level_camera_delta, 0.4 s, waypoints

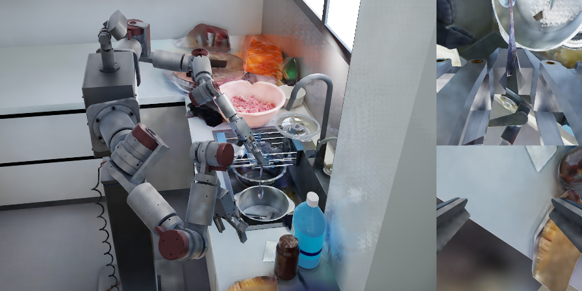R 48 1100 1094, 29 96 2, 71 -21 -67, 82. L 172 1112 1513, 54 78 -31, -29 52 80, 9. Camera 1405, 0 56 83, 100 0 0

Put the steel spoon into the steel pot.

R500500500500500500500 L513593474501509498491
